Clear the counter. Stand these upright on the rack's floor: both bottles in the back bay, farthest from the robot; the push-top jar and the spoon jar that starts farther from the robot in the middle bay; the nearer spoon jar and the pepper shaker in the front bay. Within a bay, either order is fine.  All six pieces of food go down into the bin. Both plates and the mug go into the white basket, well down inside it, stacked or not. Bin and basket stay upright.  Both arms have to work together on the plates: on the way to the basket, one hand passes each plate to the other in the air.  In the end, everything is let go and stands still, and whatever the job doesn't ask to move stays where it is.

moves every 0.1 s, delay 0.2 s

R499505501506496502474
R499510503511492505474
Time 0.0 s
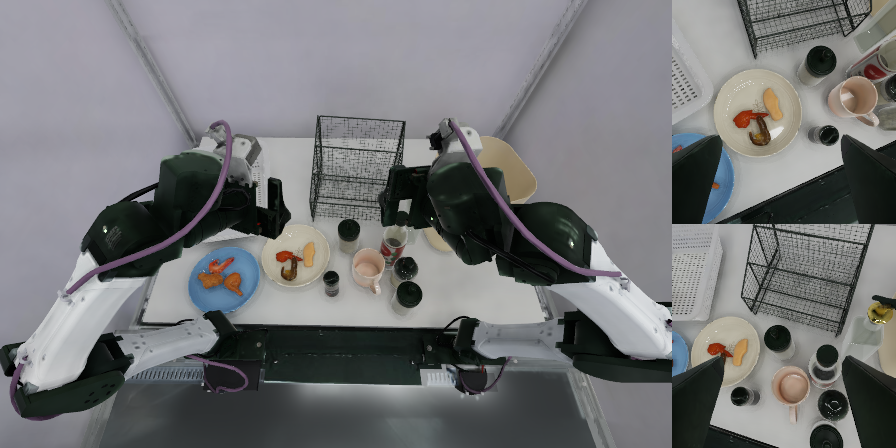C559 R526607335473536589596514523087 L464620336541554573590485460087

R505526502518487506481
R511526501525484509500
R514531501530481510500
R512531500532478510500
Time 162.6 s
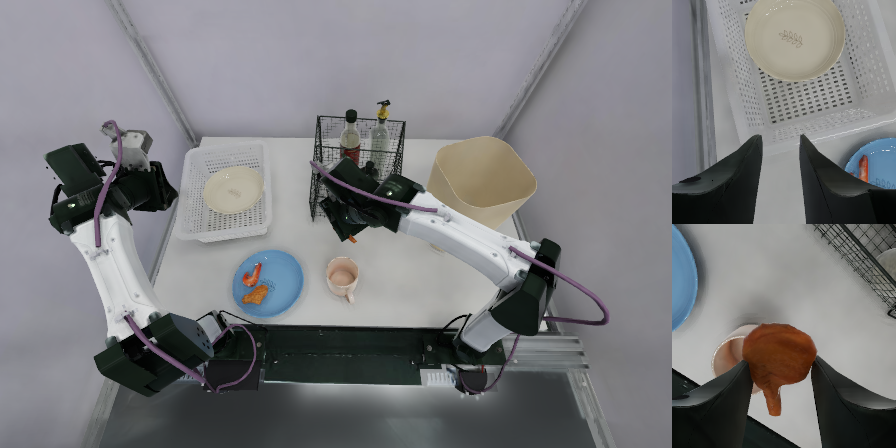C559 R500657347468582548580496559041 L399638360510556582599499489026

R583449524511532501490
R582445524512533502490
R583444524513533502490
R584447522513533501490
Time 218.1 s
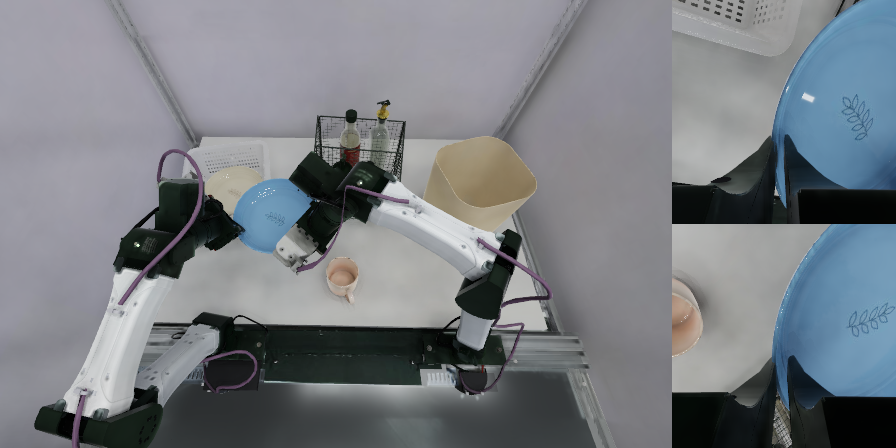C559 R479651336448585497427458554017 L438652341509572569583457535004

R492497496500497503500 L507490507504499494498
R491497496500497503500 L507490508504499494498
R491497496500497503500 L507490508504499494498
R498489493499498502500 L506491508504499495498
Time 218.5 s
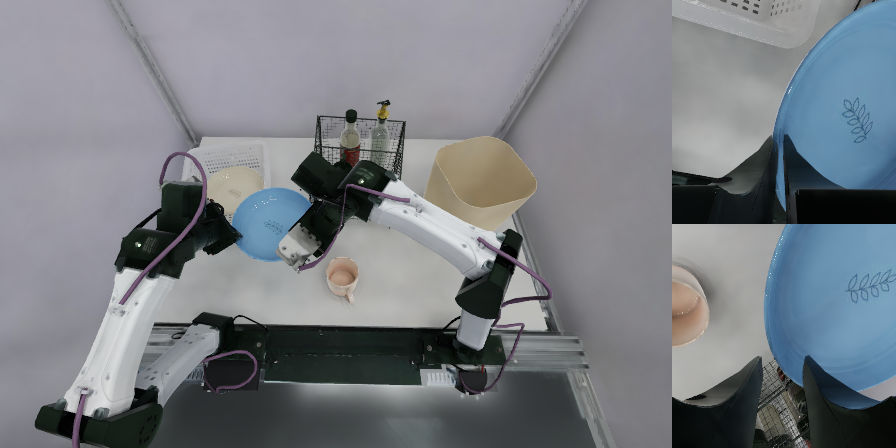C559 R480651337450587499427459555029 L437654340506574567585461536004

R505480490498498500500 L505491507504499496498
R510465489498500501500 L503493505503500497498
R514457488497502501500 L502495503
R523462492495512505500 L501496502
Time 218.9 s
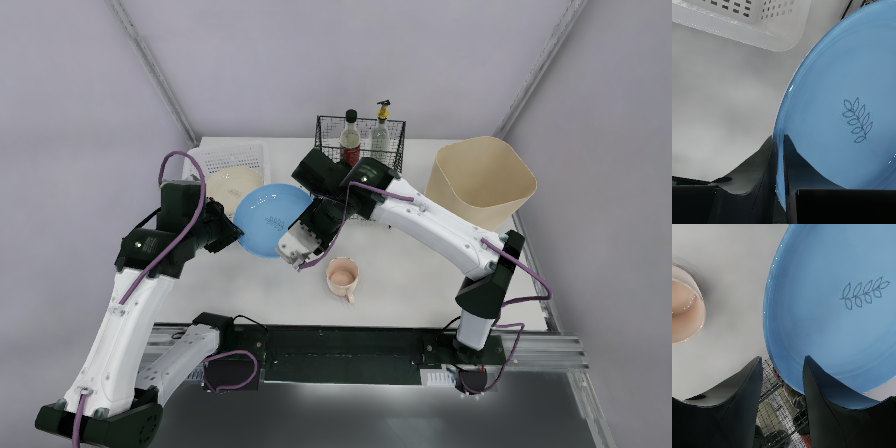C559 R480649337449586500428458555029 L438653341508573568583457536004

R532472496492521508500 L500497501
R547491498488532510500
R558494504488541514500
R564495507489546517500 L489501511500492501498
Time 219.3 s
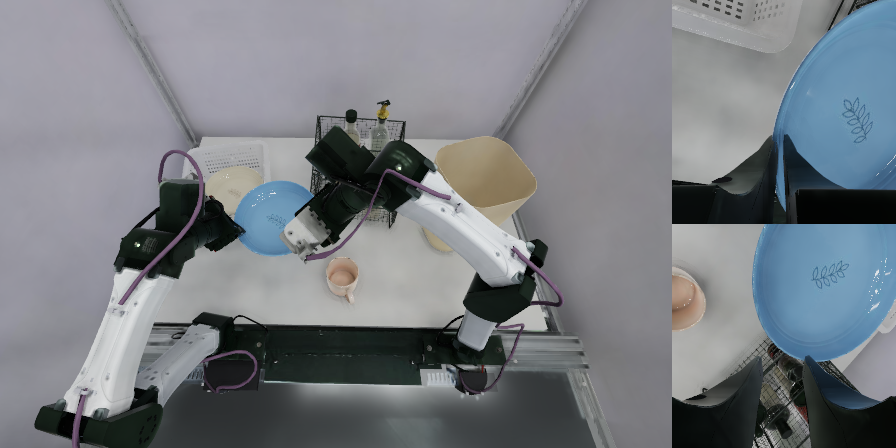C559 R487632334442581505438452562029 L439651342510571569582455534004

R564493510491548519500 L480502523500483502498
R563494513491549519500 L467504539500472502498
R562496514491549518500 L457505550499463503498
R562498514490549517500 L448506556499457504498
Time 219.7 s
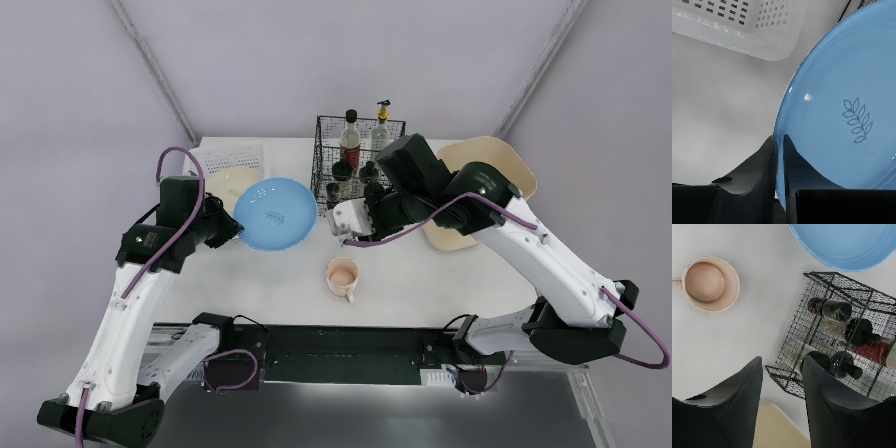C559 R510629332435573523477452585029 L437652345506572569580455540004

R563501514489549517500 L444506558498453504498
R563503513489548517500 L442506557498452504498
R562504512489547518500 L442506556498451504498
R561504512489546518500 L445505551498454504498
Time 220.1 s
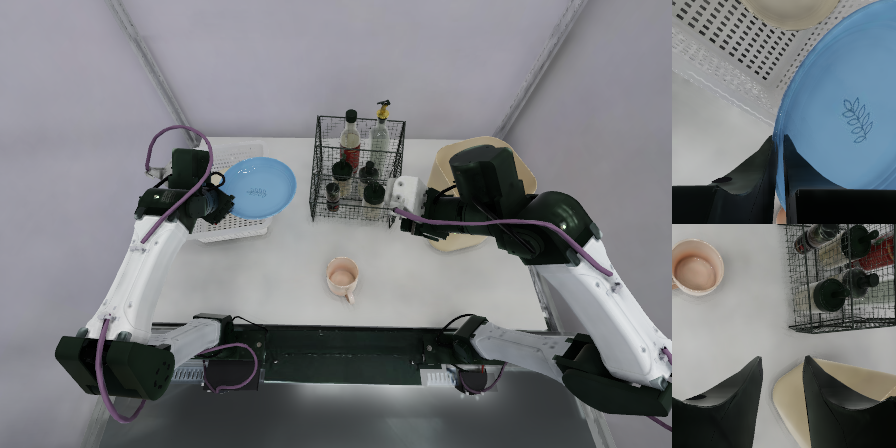C559 R532625332439563549527459587029 L425655362479576562560460569004

R562504511488545518500 L448505544497456503498
R562505511487545518500 L458504529497465503498
R562506510487543519500 L465504518496473503498
R559502509489540520500 L477504500495482503498
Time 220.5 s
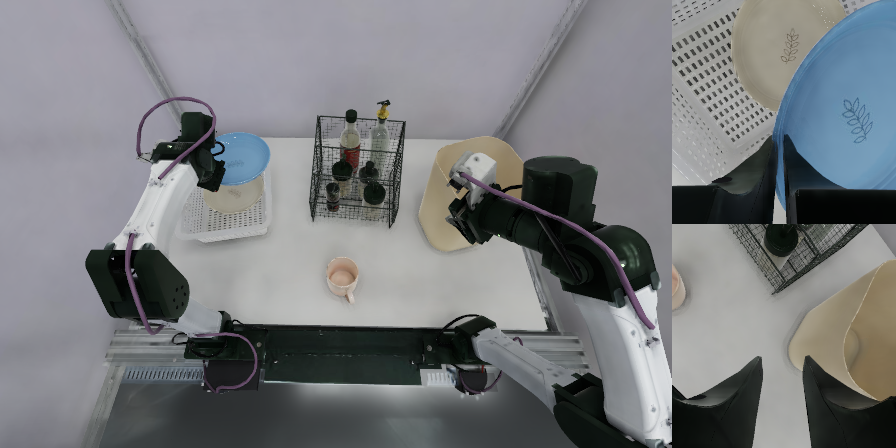C559 R554621333457554573572472563029 L412657384457577548527461588004

R558495508494538520500 L484503490495489504498
R548492508498530517500 L488503484494493504498
R539494510500523513500 L489503483494495504498
R521500510499512509500 L490503484494495504498
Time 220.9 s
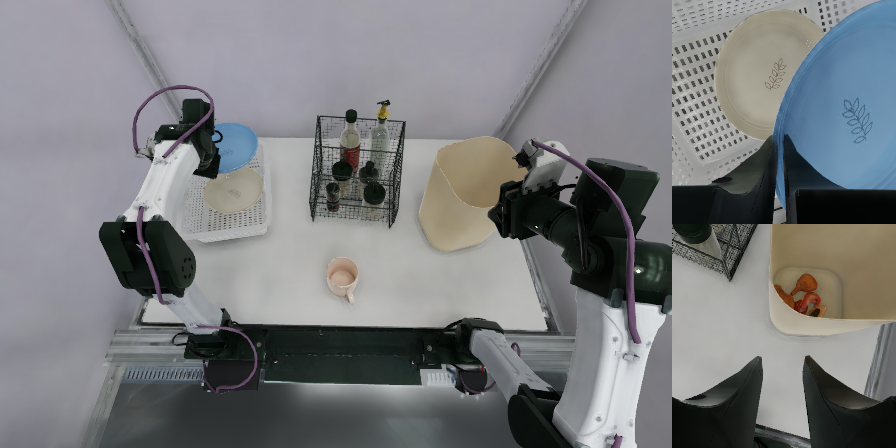C559 R576620334487554583597490522029 L408657390452577541513459590004

R509502511498504506500 L490502485494496505498
R501502510498500504500 L491502486495496504498
R500502510499499503500 L493501490496498503498
R501502509498499503500 L496500494
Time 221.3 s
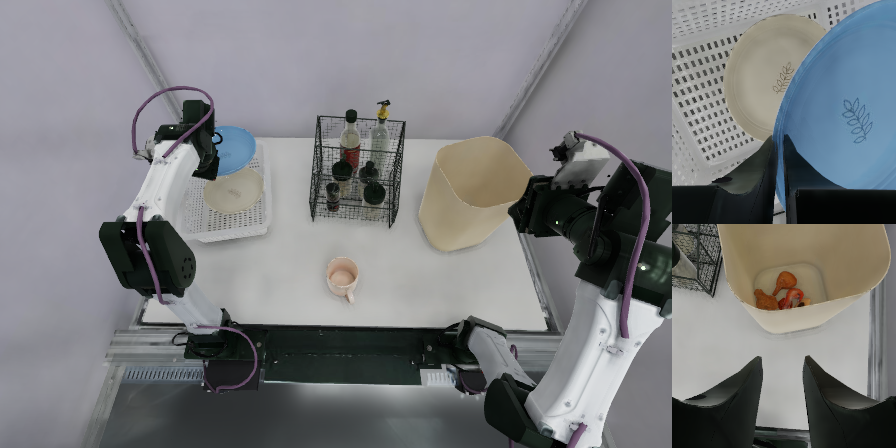C559 R584619334497552585600497506029 L407658388449577538511462592004

R502503509 L498500497
R502502508
R501502506
R501500502 L501499501
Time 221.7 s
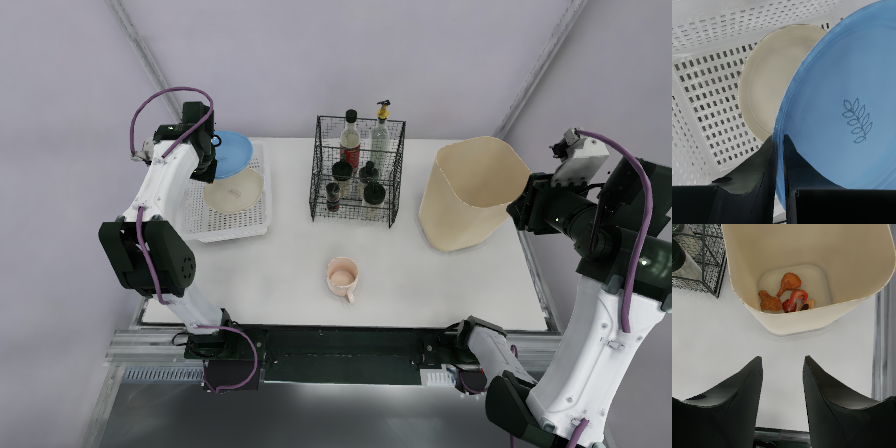C559 R584619335494553584600500507029 L405658386447577534510465593004

R500498500
R500497499
R500497499
R500497499
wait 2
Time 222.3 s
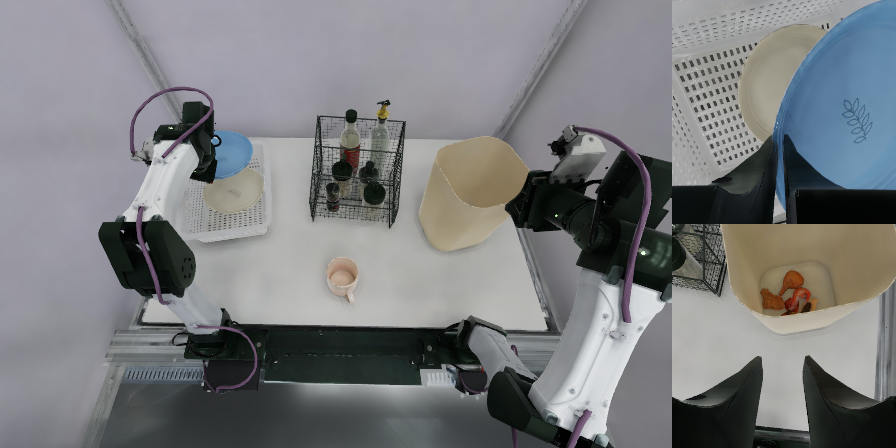C559 R584620336494554584600501507029 L405658386447577534510465593004

hold
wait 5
L502510504502499499498
L502521506503498498498
L502538506502497497498
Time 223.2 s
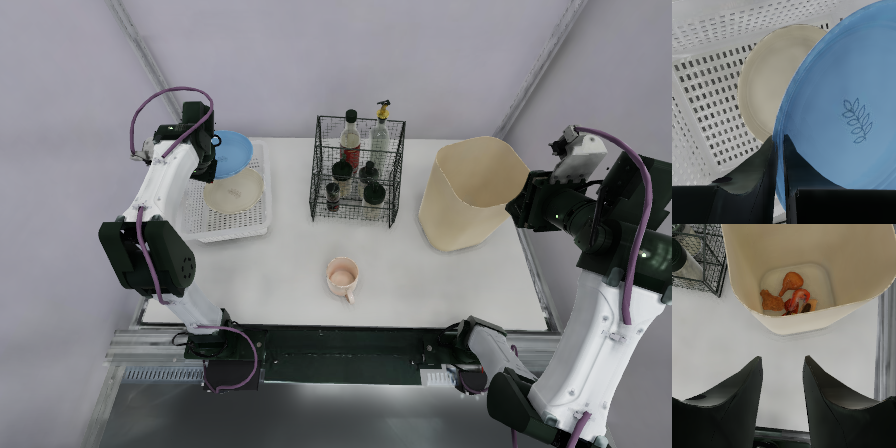C559 R584619336494554584600501507029 L405658386447577535510465593004

L503548505502497497498
L503551506502496496498
L503553507503496496498
L503551509503497497498
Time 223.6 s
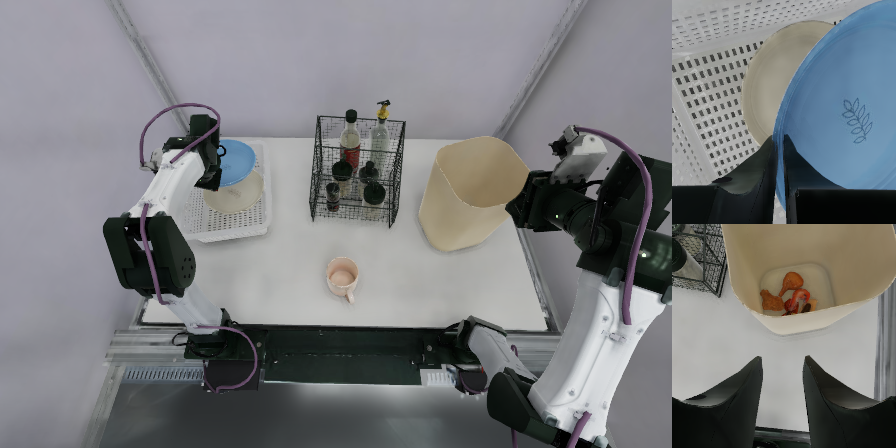C559 R584619336494554584600501507029 L405669386447578533509466594004

L502554509502498498498
L502551508
L502548507
L502540503499498498498
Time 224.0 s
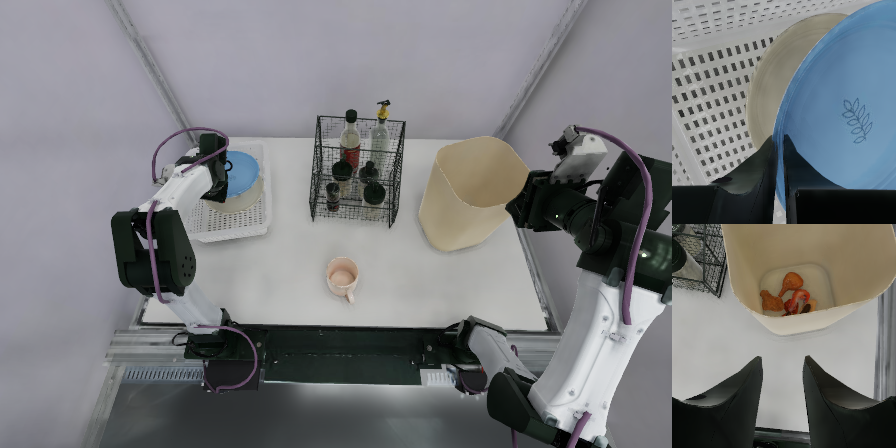C559 R584619336494554584600501507029 L405682386447578534507465593004

L503534501498498498498
L503526500498498498498
L503521498497499498498
L503518497497499498498
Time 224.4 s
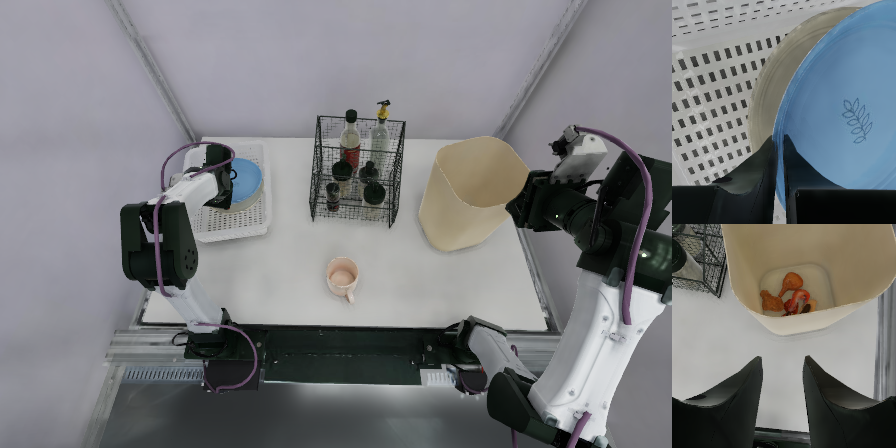C559 R584619336494554584600501507029 L405690387447578534507464593004

L503517496497499498498
L503517496496499498498
L503517495496499498498
L503516495496499498498
